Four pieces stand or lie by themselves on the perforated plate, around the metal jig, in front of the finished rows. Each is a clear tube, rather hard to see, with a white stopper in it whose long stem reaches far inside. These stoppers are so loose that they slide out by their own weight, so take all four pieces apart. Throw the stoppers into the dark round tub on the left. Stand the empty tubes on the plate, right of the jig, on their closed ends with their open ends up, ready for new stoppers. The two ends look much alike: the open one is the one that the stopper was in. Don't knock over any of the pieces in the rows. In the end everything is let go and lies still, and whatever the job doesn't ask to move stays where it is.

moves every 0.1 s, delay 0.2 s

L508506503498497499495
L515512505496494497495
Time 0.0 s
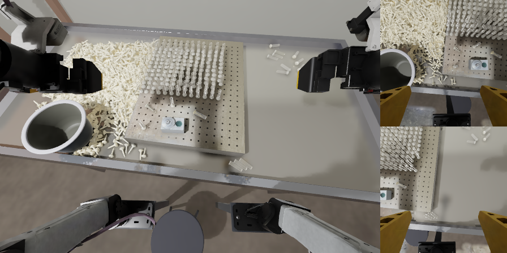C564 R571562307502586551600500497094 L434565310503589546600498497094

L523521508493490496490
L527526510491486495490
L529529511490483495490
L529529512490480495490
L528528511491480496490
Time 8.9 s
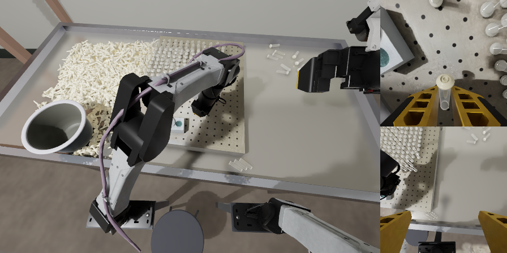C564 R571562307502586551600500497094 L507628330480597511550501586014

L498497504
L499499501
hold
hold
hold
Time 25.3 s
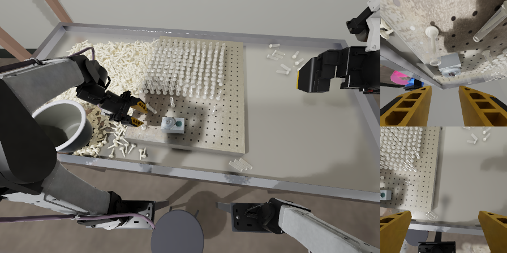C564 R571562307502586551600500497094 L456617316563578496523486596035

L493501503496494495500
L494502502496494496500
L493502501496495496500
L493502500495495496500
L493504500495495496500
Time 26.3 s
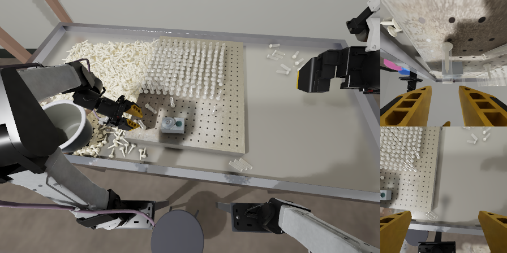C564 R571562307502586551600500497094 L452622315570571492512499599035

L497496502
L498496502
L499497502
L499497501
L499497501
L500498501
hold
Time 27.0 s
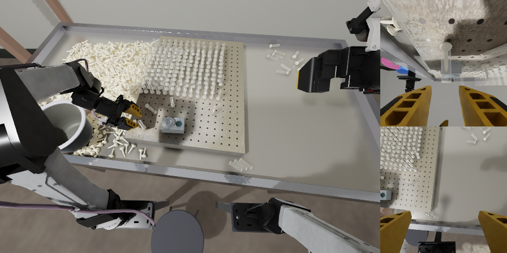C564 R571562307502586551600500497094 L451622315571570494510499600035

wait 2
L501504500
L501509499
L502511499
L502513496
L503514494497500499500
L503515494497501499500
L503516494496501499500
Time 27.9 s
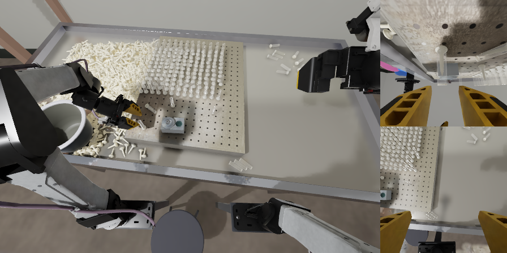C564 R571562307502586551600500497094 L451623317570571496509496600035

L503518494496501499500
L503517494496501499500
L503514495496501499500
L503512495496501499500
L503511495497501499500
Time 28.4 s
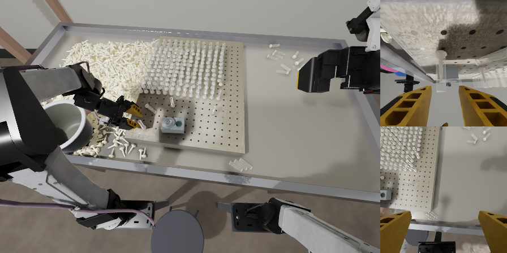C564 R571562307502586551600500497094 L451625317570571496509496600035

L502510495497501499500
L502510495497501499500
L503510495497501499500
L502509495
L502506496
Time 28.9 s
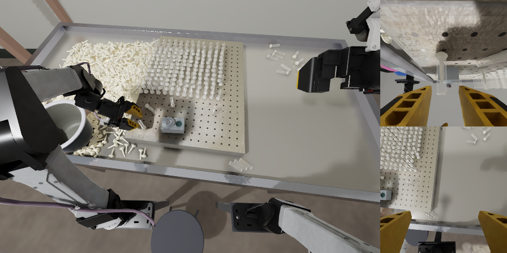C564 R571562307502586551600500497094 L451626317570571495509498600035

L501503498
hold
hold
hold
L500500500500500500473
L500500500500500500473
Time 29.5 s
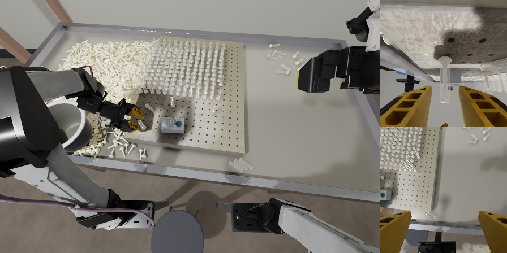C564 R571562307502586551600500497094 L451627316571570494509500600035

L500500500500500500488
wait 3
L500494501500501502505
L500487503501502504500
L500489502501506507500
L499492503503510509500
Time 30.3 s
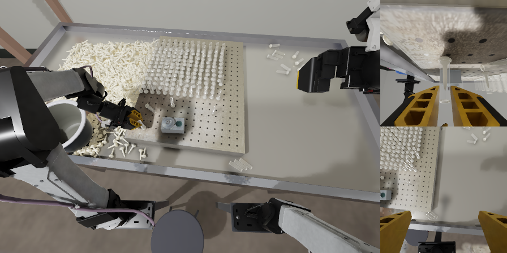C564 R571562307502586551600500497094 L451627316571570493509500600013

L498493502504513510500
L497493502504515511500
L497495501505517512500
L496497500506520513500
L495499498506521513500
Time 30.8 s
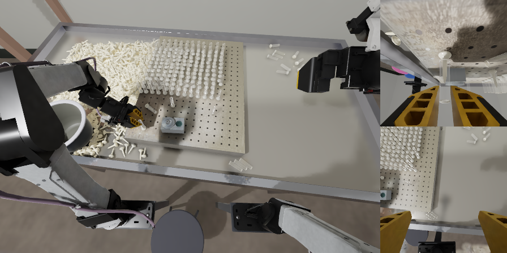C564 R571562307502586551600500497094 L452625316564576486521500598013

L494499499506522514500
L494499497507523514500
L493499495508523514500
L492498494509523514500
L492496495510523515500
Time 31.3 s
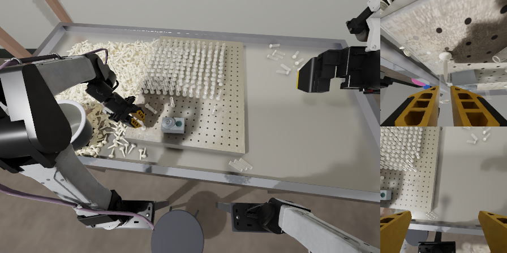C564 R571562307502586551600500497094 L452626314549584476545499589013

L491495495512522515500
L491494495513521514500
L489493495513521513500
L489493496513521513500
L490493497514519513500
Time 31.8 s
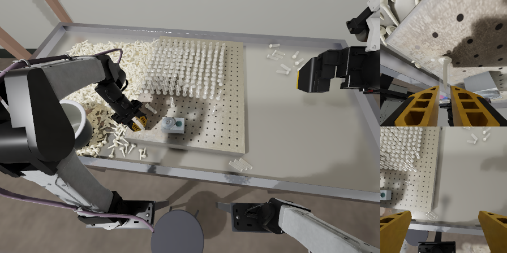C564 R571562307502586551600500497094 L452628311531591474567499574013

L490494497514518513500
L489494497514517512500
L489495497513516512500
L489495498513514512500
L490496498513511512500
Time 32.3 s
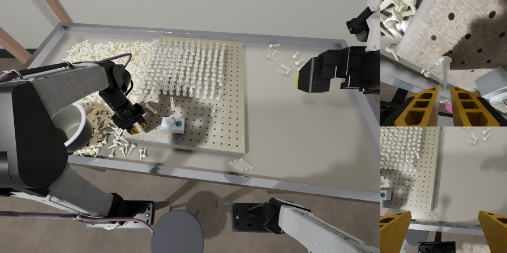C564 R571562307502586551600500497094 L451629309516597483582496557013

L490496499514509512500
L490497499514508512500
L490499499517507514500
L490501499520506515500
L490503499521503516500
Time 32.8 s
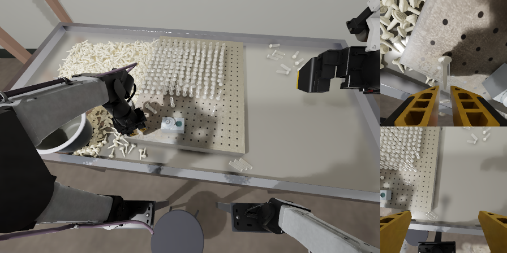C564 R571562307502586551600500497094 L450630309506600499589495545013

L490504499520500516500
L489505499520498516500
L488505498520496515500
L488506497520495515500
L488506496519495514500
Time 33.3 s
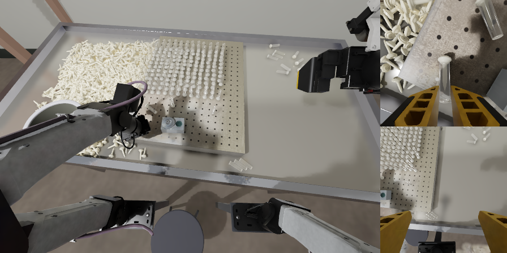C564 R571562307502586551600500497094 L450633311493595531592495538013

L488504495513495512500
L488504494510495510500
L488505495510495510500
L489505494509495509500
L490504495509495508500
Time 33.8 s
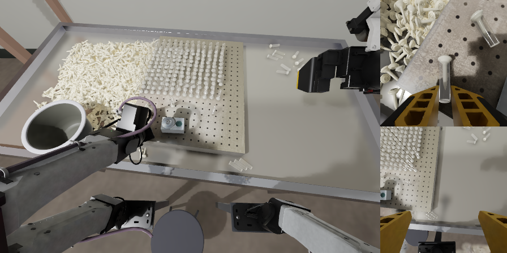C564 R571562307502586551600500497094 L449635312482583553593496537013

L491503497509495508500
L492502496506496507500
L492501496502496505500
L492500496501496504500
L493500497501496503500
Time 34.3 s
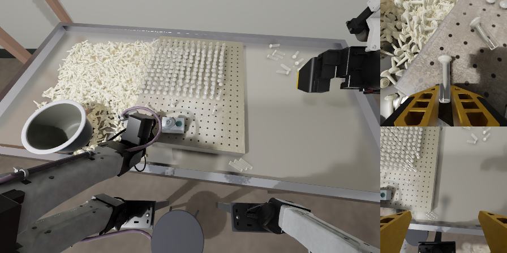C564 R571562307502586551600500497094 L448637312476575562592498538013

L494500497501497503500
L495500498501497502500
L496499498500498502500
L497499499
hold
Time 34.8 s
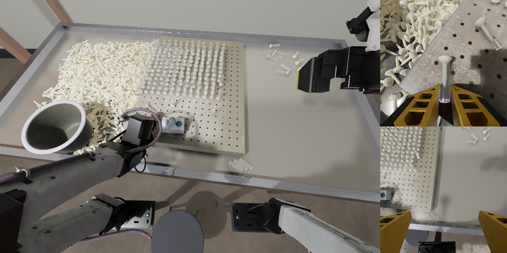C564 R571562307502586551600500497094 L447637311473574562592499540013

hold
hold
hold
hold
hold
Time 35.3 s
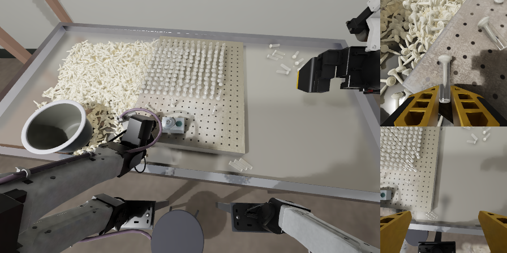C564 R571562307502586551600500497094 L446637311472574562591501541013

L501499501501500499523
L501499501501500499523
L501499501501500499513
L501499501
L501499501
hold
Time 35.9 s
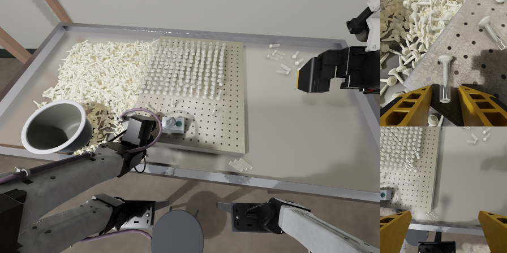C564 R571562307502586551600500497094 L446637311472574561591501541035

L501489501
L501480501
L502474504494501496500
L504470513490500493500
L505474518488500489500
L505482517487501488500
L504493513483502488500
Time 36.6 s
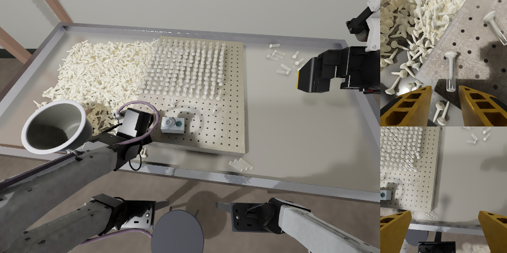C564 R571562307502586551600500497094 L445632308472582550591505542035

L504498511482503488500
L505498512482503488500
L505497513483503488500
L505498513483503487500
L504499513483503487500
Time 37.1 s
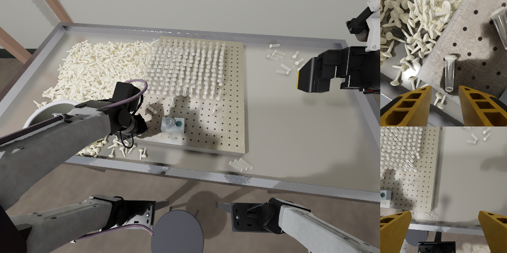C564 R571562307502586551600500497094 L445630310483595525590504543035

L504500512482503487500
L503501512482503487500
L503500511484502487500
L502501510484502487500
L502500508485502487500
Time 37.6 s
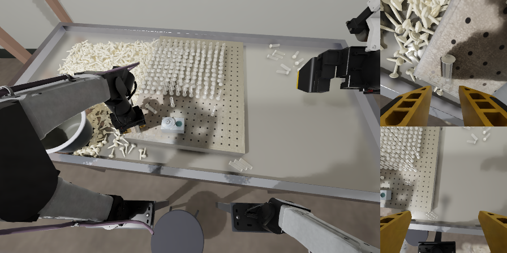C564 R571562307502586551600500497094 L445631312497600496590504542035

L502501508486502487500
L502500508492502491500
L502500508498501494500
L502499507501501496500
L501499505501501497500
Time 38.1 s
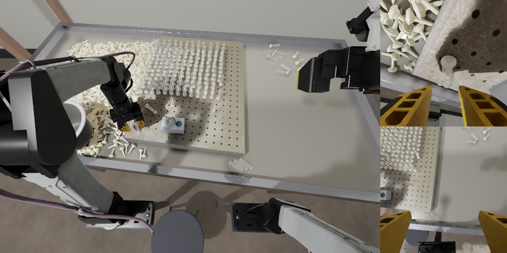C564 R571562307502586551600500497094 L445631313508597476591503541035

L500499505
L500499505
L500499505
L500500503
hold
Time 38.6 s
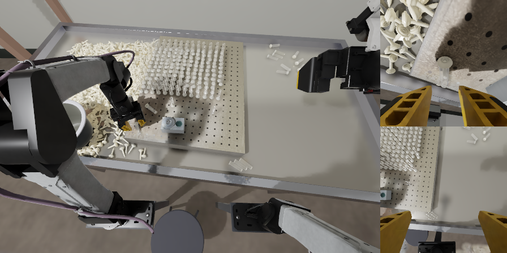C564 R571562307502586551600500497094 L445631314510597477591500541035

hold
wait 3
L499506497
L498511495
L499512494
L499513492498500499500
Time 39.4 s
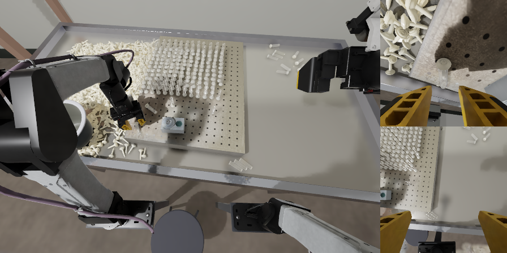C564 R571562307502586551600500497094 L445631315511597477591499541035

L500513494
L500514494
L501514494
L501514494
L501511494
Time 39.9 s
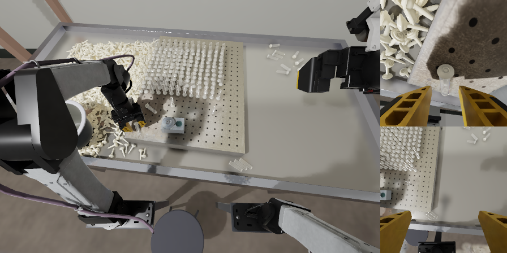C564 R571562307502586551600500497094 L445634314512597477591499541035

L501508495
L501505498
L500505498
L500503499
L500502500
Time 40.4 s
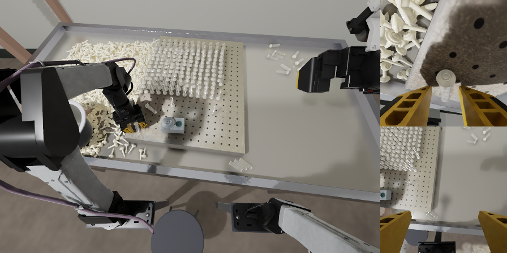C564 R571562307502586551600500497094 L445637314512596476591499541035

hold
L500502500
L500502500
hold
L500502499
L500501498
L500501498
L500501498
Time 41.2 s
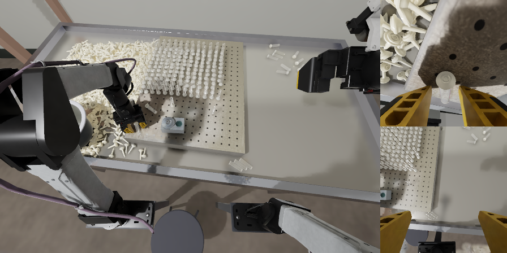C564 R571562307502586551600500497094 L445637314512596476591499541035

L500501498
L500501498
hold
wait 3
L500499500500500500473
L500499500500500500473
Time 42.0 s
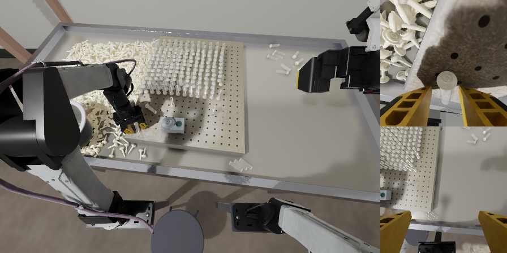C564 R571562307502586551600500497094 L445638314512596475591499541035

L500500500500500500489
L500500500500500500495
L500499500500500500495
L500500500500500500495
L500494501506500503504
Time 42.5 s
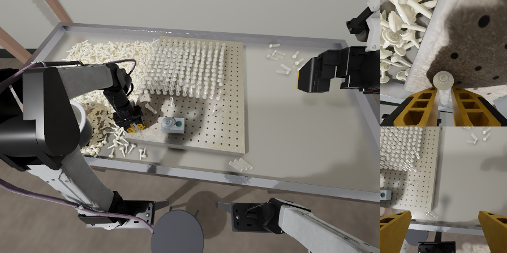C564 R571562307502586551600500497094 L445638314512596475591499541014

L499488502511500505500
L498482503518499509500
L497476505522499511500
L498470505523499513500
L498468505523498513500
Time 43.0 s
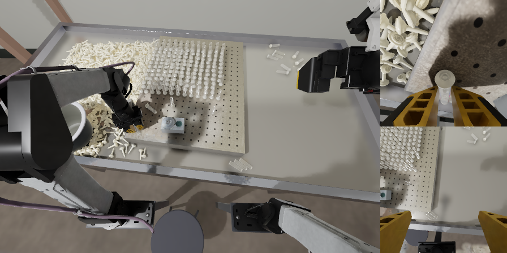C564 R571562307502586551600500497094 L444636314509599487591497541014

L498477503515498510500
L497485501508498507500
L498493502504498505500
L499494501503499504500
L500493502503499503500
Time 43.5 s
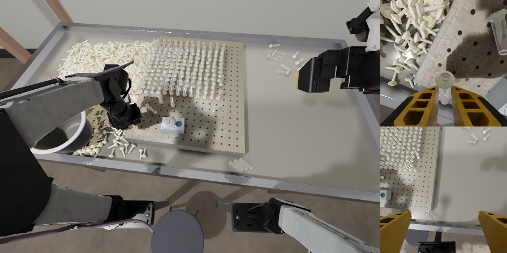C564 R571562307502586551600500497094 L444629315499600508592498540014

L501493502503499503500
L501494502503499502500
L500495502
L499497501
hold
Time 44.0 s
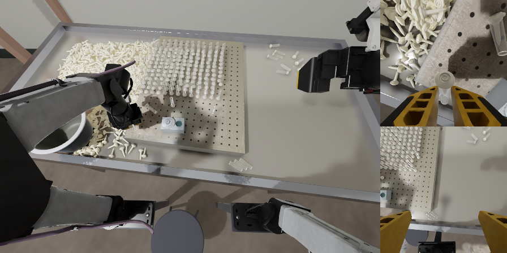C564 R571562307502586551600500497094 L444628315496599510591499541014

hold
hold
L491496500502497497500
L482493500503493494500
L473489500505489491500
L468487500506487488500
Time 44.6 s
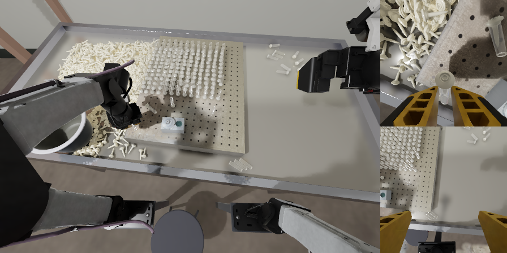C564 R571562307502586551600500497094 L443627315496599512590499543014

L468486500508488486500
L468485500508488484500
L469485500509489483500
L469485501509489483500
L470481503510489482500
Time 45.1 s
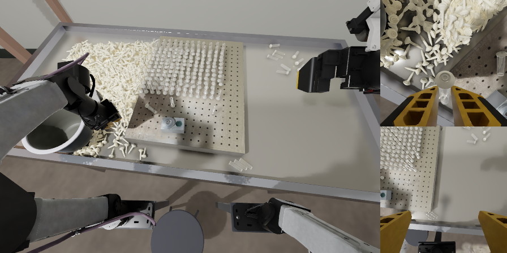C564 R571562307502586551600500497094 L426621315504598521577484562014

L469478506512488482500
L470478508512489480500
L473482507510489479500
L476487508509490477500
L479490507508491476500
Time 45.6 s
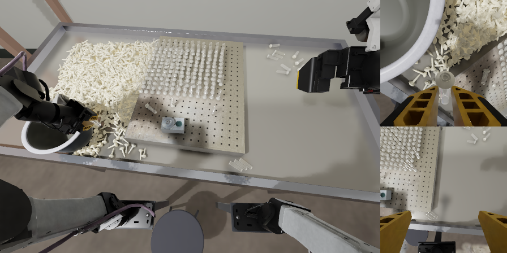C564 R571562307502586551600500497094 L411615313517593534556463574014

L481491508508491475500
L482490509508491475500
L484491510509491475500
L485491509509491475500
L486492509508490474500
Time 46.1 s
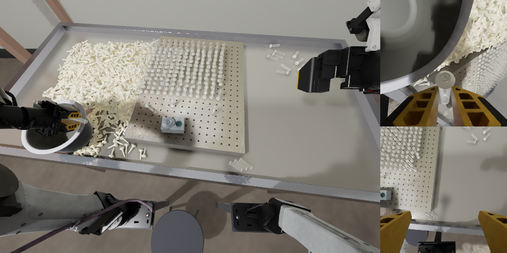C564 R571562307502586551600500497094 L402612313535584543529447580014

L486492509508490474500
L486492510508490474500
L486491510508489474500
L486491511509489474500
L486492510509488474500
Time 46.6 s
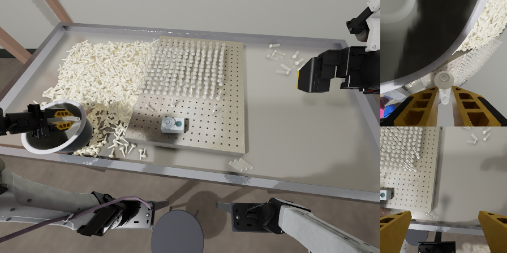C564 R571562307502586551600500497094 L397610313552569551500440580014

L486493510509488475500
L485493510508488476500
L485493510508489478500
L485493510508489480500
L487495508508492487500
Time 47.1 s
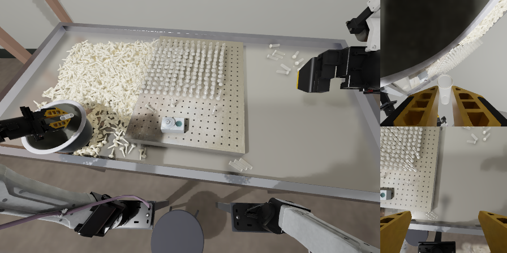C564 R571562307502586551600500497094 L395609314562550560471443577014

L488497507507494492500
L497498507508498499500
L505499507508501504500
L518500508509505509500
L529496507510509514500
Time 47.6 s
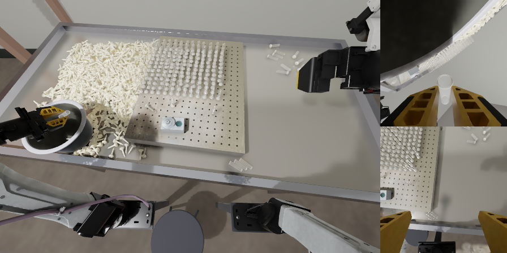C564 R571562307502586551600500497094 L393608315564541565462443573014

L536491508510511517500
L537493506510512518500
L539496505509512517500
L540499504508512516500
L541499505508512516500
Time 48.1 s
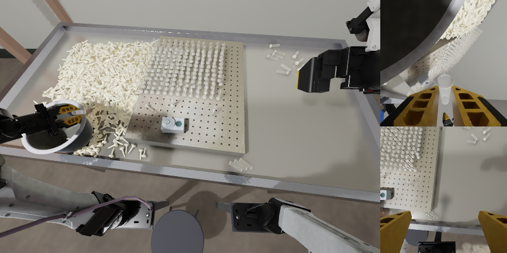C564 R571562307502586551600500497094 L405608318562549562488428569014

L541499505508512516500
L542499504508512515500
L542501503507511514500
L542502502507511514500
L542503502507510514500
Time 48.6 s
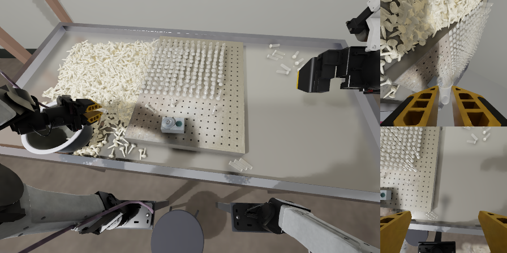C564 R571562307502586551600500497094 L423608321558557557522421557014

L541503502507510514500
L541504502507509514500
L540505501507509514500
L539507501508508514500
L538508501508507514500
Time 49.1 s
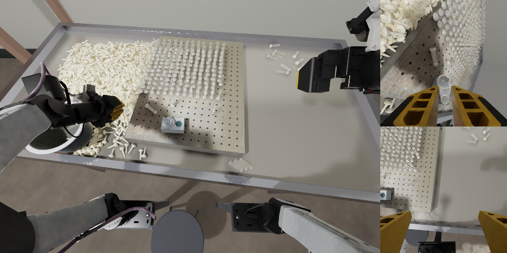C564 R571562307502586551600500497094 L442608323554562557550422538014

L538508500508507514500
L537509500509506514500
L536509501510505515500
L535510501510505515500
L534510501511504515500
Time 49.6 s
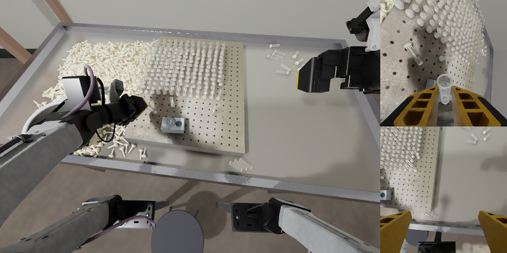C564 R571562307502586551600500497094 L461609324550562560570430515014

L533511501512503516500
L533511501512503516500
L531512502513502516500
L530514503513502517500
L530521501512502518500
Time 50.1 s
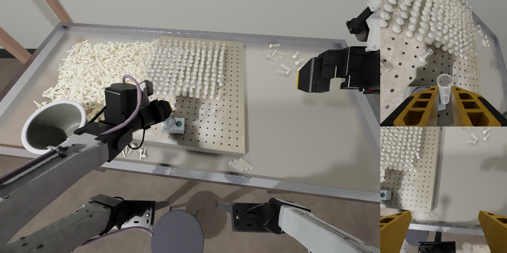C564 R571562307502586551600500497094 L480610324547557567581442492014

L530523501513502519500
L530522501514502519500
L529523500514502520500
L528524500515502520500
L529525500515501520500
